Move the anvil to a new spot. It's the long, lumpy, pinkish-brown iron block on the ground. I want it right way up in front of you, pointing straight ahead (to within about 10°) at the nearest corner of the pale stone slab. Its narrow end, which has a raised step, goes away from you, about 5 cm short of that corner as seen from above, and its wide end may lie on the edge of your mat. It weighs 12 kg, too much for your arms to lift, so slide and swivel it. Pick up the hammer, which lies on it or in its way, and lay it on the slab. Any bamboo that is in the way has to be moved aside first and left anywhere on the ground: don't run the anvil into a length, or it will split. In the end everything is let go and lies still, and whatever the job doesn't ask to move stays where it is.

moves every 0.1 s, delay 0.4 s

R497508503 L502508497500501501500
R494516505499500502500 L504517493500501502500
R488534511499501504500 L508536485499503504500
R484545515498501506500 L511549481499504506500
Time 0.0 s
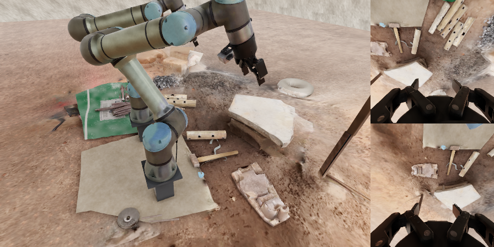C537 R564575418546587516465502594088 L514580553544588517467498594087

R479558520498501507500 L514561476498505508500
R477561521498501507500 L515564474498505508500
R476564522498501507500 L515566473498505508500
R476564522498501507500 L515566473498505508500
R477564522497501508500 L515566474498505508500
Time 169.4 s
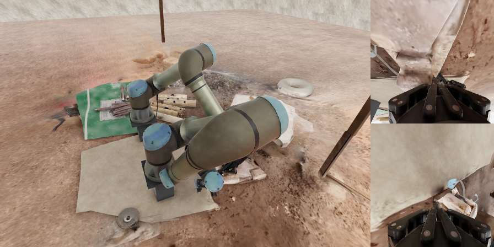C537 R537723410512582556494445583000 L545712416438576480525495403000

R499500502 L499500503
R499500502 L499500503
R499500502 L499500503
R499500502 L499500503
R499501499 L500500500
R499502495 L501501496
R500508496 L501505496
R502512497 L500510498
R502510501 L499508501
R501503502 L500503502
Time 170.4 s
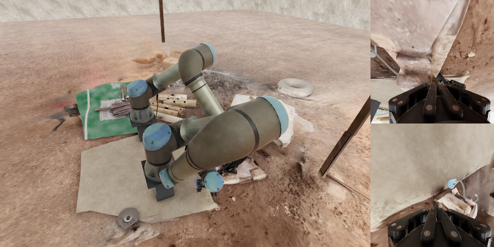C537 R536723410512582556494444583000 L545712416438576480525495403000

R500500500 L500500500
R500500500
R499498498
R500501493
R500501493 L500500499
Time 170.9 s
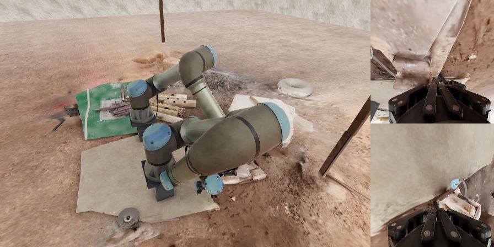C537 R537725409512582556494444583000 L545714416438576481525496403000

R501501493 L500500498
R500500496
R500500497 L500500499
hold
hold
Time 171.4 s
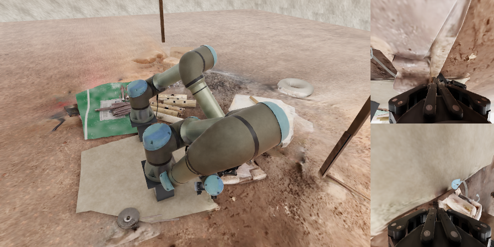C537 R537725408512582556494444583000 L545714415438576481525496403000

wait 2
R501499504500499501500 L500501501
R501499508 L500501502
R501499508 L500501503
R500499505 L500500503
R499499504 L499500504
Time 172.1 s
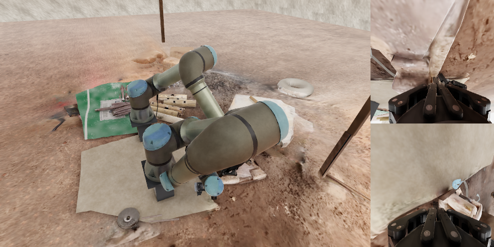C537 R537725407511582556494444583000 L545714415438576481525496403000

R499499504 L499499504
R499499504 L500498504
R499499504 L500498504
R498499505501500501500 L499498505
R498499506 L499498505
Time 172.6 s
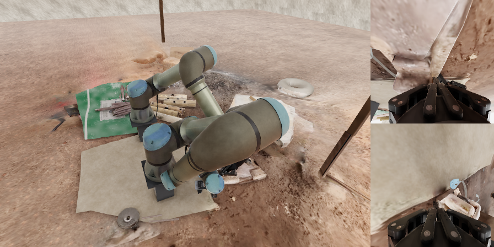C537 R537725410510582556493444583000 L545715416437576481525496403000

R497498507501500502500 L498497507501501499500
R497498507501500502500 L498498506
R496498508501500503500 L498498507501503499500
R496499508501500503500 L498499507
R496499508500500503500 L497498507501503499500
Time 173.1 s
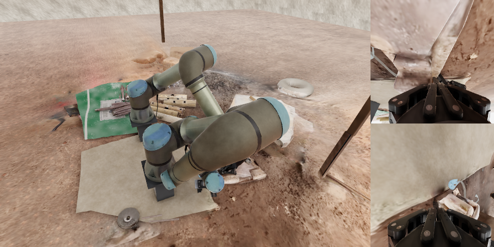C537 R536725411510582556494444583000 L545714417438576480525495403000

R500500500500500500500 L500500500500500500500
R500500500 L500500500
R503500493 L503501495
R502500495 L502500497
R502500495 L502500496
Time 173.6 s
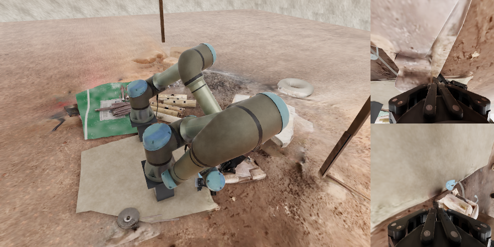C537 R536724412507582556496444583000 L544713418438577483522495403000

R500500498 L500500498
R500500498 L500500498
R500500498 L500500498
hold
hold
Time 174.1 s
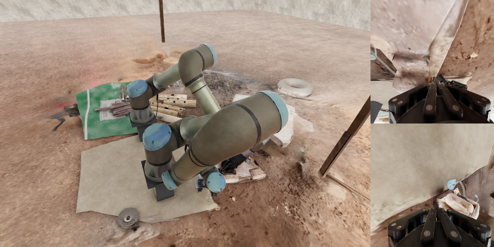C537 R536724411508582556495444583000 L545714417438576482522496403000

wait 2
R500503502501502501500 L500502503
R499505505502504502500 L499504506499501501500
R499504507502503502500 L499503507
R499501506 L498501506
R499499505 L499499504
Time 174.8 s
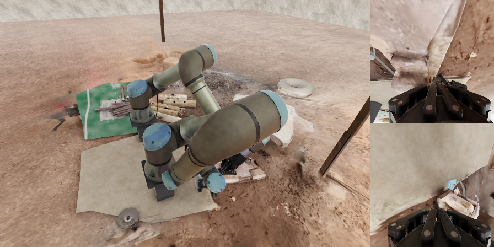C537 R536724410508582556496444583000 L545714416438576482522496403000

R499498504 L499498505
R498498505 L499497505
R498498506500500501500 L499497506500501499500
R498499506500500502500 L498498507
R497499507 L498499508501502499500
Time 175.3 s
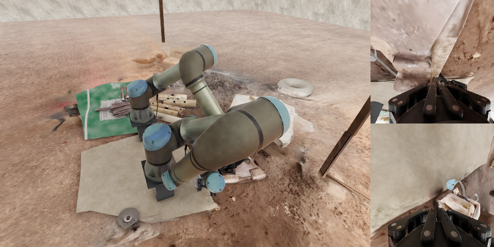C537 R536725412508582557499443582000 L544715418437576482522495403000

R497499507501500502500 L498499508
R497499508500500502500 L498499509501502499500
R497499508 L498499509500502499500
R497500507500500502500 L498499509500503499500
R497500507501500503500 L498500509
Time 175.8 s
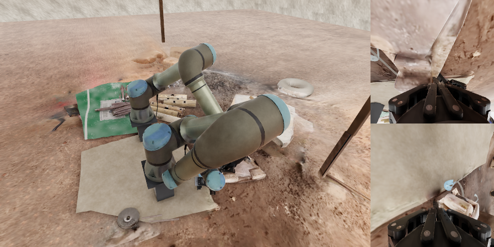C537 R535725414507582557500443582000 L544714419438576482520494402000

R497499508501500503500 L498500510501502499500
R497499508 L498500509
R497499507500500502500 L498499509501502499500
R497499508 L498500509501503499500
R497499508500500503500 L498500509501503499500
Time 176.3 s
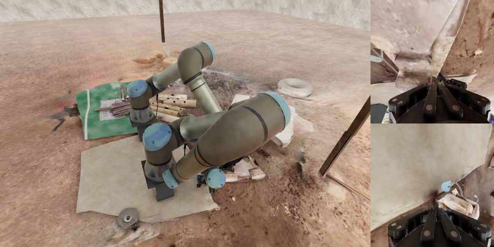C537 R534725416504582557502443582000 L543713421438577484517493402000

R498499507 L498500509
R497499508501500502500 L498500509501502499500
R498499507501500502500 L498499509
R498499508 L498500509500503499500
R498499507500500502500 L498500508
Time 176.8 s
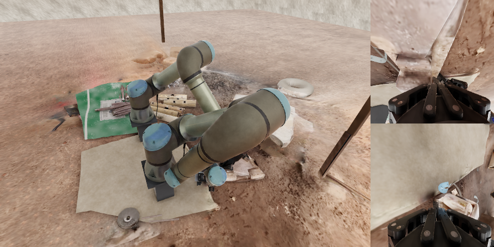C537 R534724418502583556503444583000 L543713424439578486514493401000

R498499506 L499500508
R498499505 L499500507
R500500500 L500500500
R500500500
R500499496 L501501495
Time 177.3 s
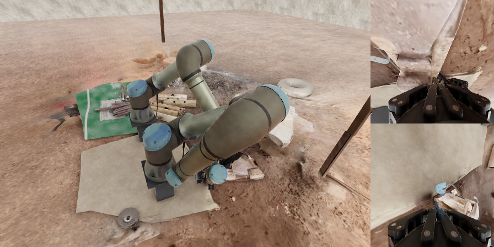C537 R533724420500583556505444583000 L542713425440579487511492401000

R500500498 L501501496
R500500498 L501501496
R500500499 L500500498
R500500498 L501500498
hold
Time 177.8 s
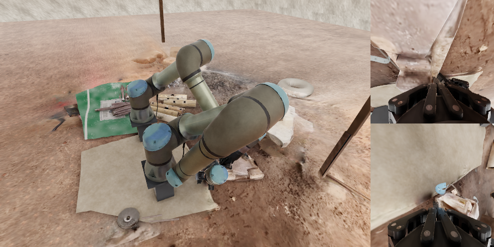C537 R533724419499583556505444583000 L542713425440579488511493401000

hold
hold
hold
hold
R499503500501500499500 L497504501499500501500
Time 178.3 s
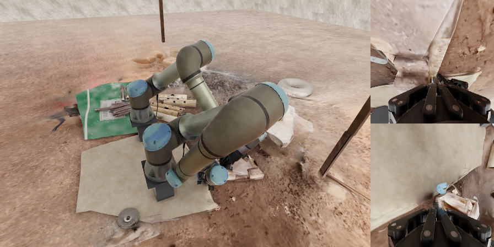C537 R533724419499583556505444583000 L543713424440579488511493401000

R498506501502499498500 L494509503499500502500
R498505503 L494508504
R499502504 L497503505
R500499504 L499499505
R498498505 L499498505
R498498506 L499498505500501500500
R498498505 L498498506500502501500
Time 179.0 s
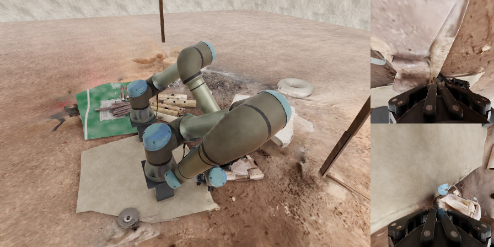C537 R533725419500582558503443582000 L541715425438578487511492401000

R497499506 L498498508
R496498506500500501500 L498498509500502501500
R496499507 L497499509500502501500
R500500500 L500500500500500500500
L500500500
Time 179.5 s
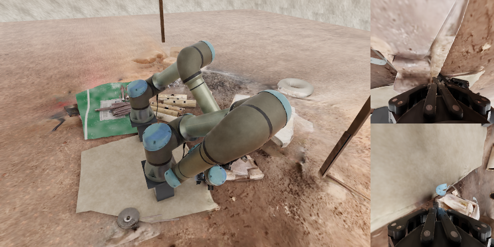C537 R532725420500582557503443582000 L541715425438577487510491401000

R501500498 L503503493
L502502494
R500500499 L502501495
R499500498 L500500498
R499500498 L500500497
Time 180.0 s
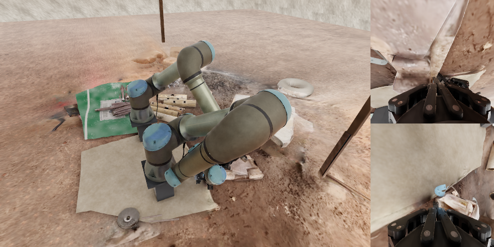C537 R532725421500582557504443582000 L541715426438577487509491401000

L500500498
hold
hold
hold
hold
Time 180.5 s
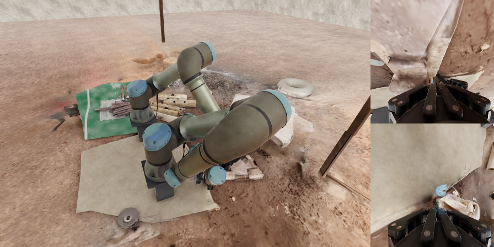C537 R532725420500582557504443582000 L541715424438577487509491401000

R500501500 L499500504501500500500
R500502500500501500500 L497500508502501501500
R500502501 L497500509
R501501502 L499498506
R500500504 L501497504
R499499505 L500497504
R499499503 L500498503
L500499503
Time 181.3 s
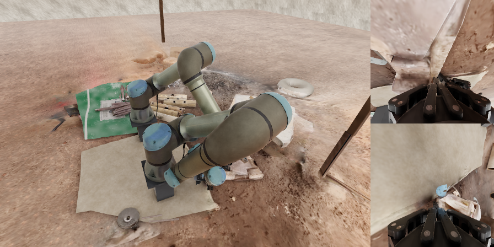C537 R532725420500582557504443582000 L540715426437577489508492401000

L500499503
L500499503
L500499503
L500499503
L500499503
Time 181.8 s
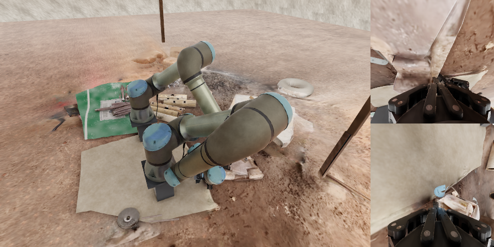C537 R531725422500582557505443582000 L540715426437577489508492401000

L500499503
L500499503
L500499503
L500499503
L500499503
L500499503
R500500501 L500499503
L500499503
R500500501 L500499503
R500500502 L500499503
R500500502 L500499503
R500500502 L500499503
R499499502 L500499503
R499499502 L500499503
R499499502 L500499503
L500499503
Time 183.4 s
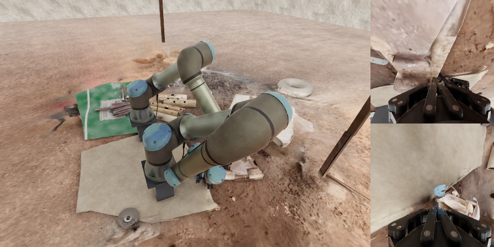C537 R532725422500582557505443582000 L540715426437577489508492401000

L500499503
L500499503
L500499503
L500499503
L500499503
L500499503
L500499503
R498499503 L499499504
R498498505 L498499504
R497498507 L498498506500502500500
R496498507501500501500 L498498507
R496498508 L498498508500503501500
R496498508502499502500 L498498507
R496499508 L498498508500503501500
R500500500500500500500 L500500500500500500500
R500500500
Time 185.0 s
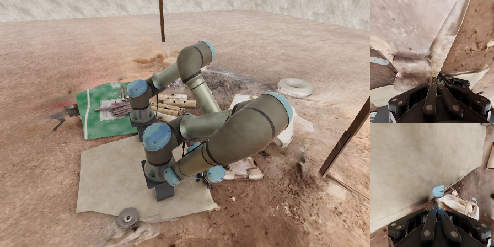C537 R531725423500582557505443582000 L540714427437577489507491401000

R504500491 L503501493
R503501493 L502501495
R501500496 L501500496
R500500498 L500500499
R499500498 L500500498
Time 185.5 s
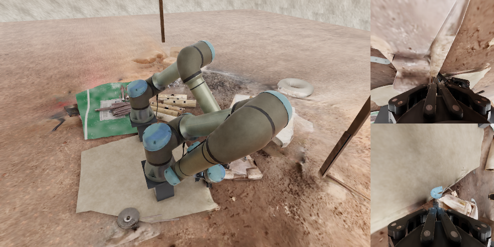C537 R531724424499582558505443582000 L539714428436576490506491401000

R499500498 L500500498
R500500498 L500500498
hold
hold
hold
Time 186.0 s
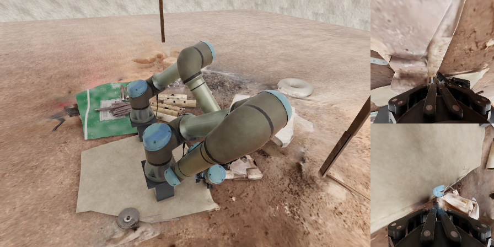C537 R531724422500582557505443582000 L540714427436576490506491401000

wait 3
R500502503501502500500 L500502503500501499500
R499505507501504500500 L500503507
R499504509501504500500 L500503508
R498501508 L500500507
R498498506 L499498505
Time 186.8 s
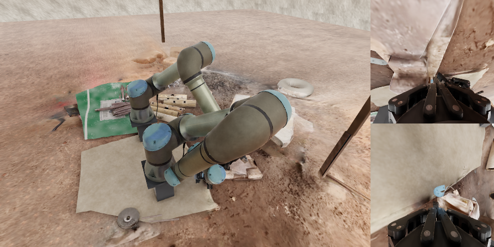C537 R531725421500582557505443582000 L540714426436576490506491401000

R496498506 L499497505
R496498506 L499497504
R496498506501499501500 L498498505500502500500
R497498506 L497498507
R496498507502499502500 L497498508501503501500
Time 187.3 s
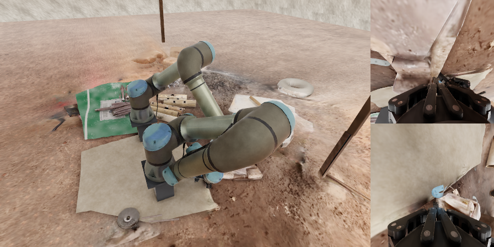C537 R531726424502582557507443582000 L540715429436577490505491400000

R496499507 L497498508
R496499508502500502500 L497499508501503502500
R496499507 L497499508
R496498508502499502500 L497499509500503501500
R500500500500500500500 L500500500500500500500
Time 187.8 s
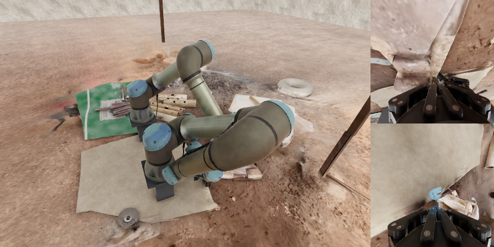C537 R530725425501581558507442581000 L539714430436576491502491400000

R500500500
R504501491 L503501494
R500500497 L502501496
R501500497 L501500497
R500500499 L500500499
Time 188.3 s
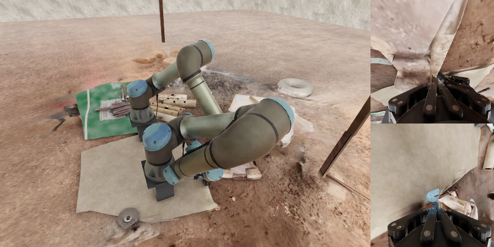C537 R530725426500581558508442581000 L538714431435576493500491400000

R500500498 L500500498
L500500498
R499500498
hold
hold
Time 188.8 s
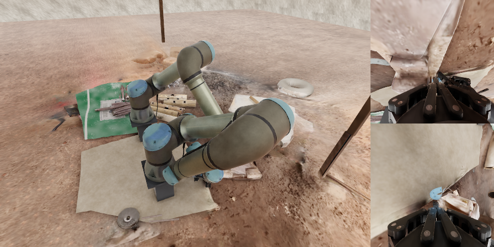C537 R530725424500581558508442581000 L539714429435576493501491400000

hold
hold
hold
R499501506501498503500 L501503502499501500500
R498503510502496505500 L501506505
